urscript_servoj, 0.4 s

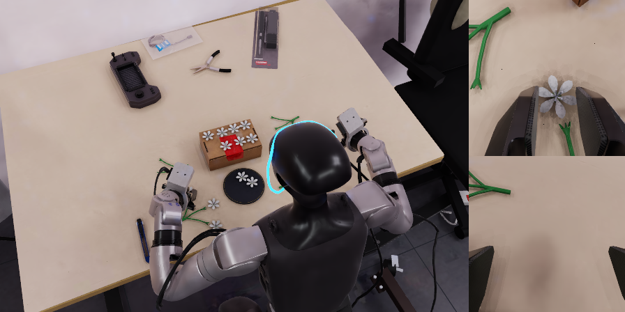R joints -8 -35 -18 -1 14 24 27, 336 -288 43, 91 13 -40, 22 -95 20, 82. L joints -19 47 -4 -16 -20 53 -39, 295 160 21, 51 -48 -71, -69 -73 0, 28. Camera -301 267 1070, 52 -20 -83, -36 -93 0
servoj([-0.1314, -0.6164, -0.3085, -0.0204, 0.2484, 0.4130, 0.4656]) # right
rq_move(0) # right
servoj([-0.3377, 0.8261, -0.0692, -0.2815, -0.3504, 0.9172, -0.6732]) # left
rq_move(169) # left

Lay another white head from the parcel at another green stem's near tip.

servoj([-0.7675, 0.7832, -0.1248, -0.3922, -0.4589, 1.4022, -0.6314]) # left
rq_move(171) # left
